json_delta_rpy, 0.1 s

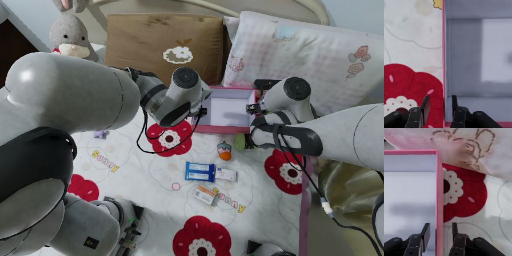R 566 -152 123, 31 4 -95, 20 -98 2, 36. L 470 126 119, 17 1 -98, 19 -98 2, 35. Camera 104 23 867, 39 10 -92, 26 -97 0

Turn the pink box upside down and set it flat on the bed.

{"right": {"position": {"x": 0.9, "y": 0.1, "z": -2.7}}, "left": {"position": {"x": 0.6, "y": 0.0, "z": -2.8}}}
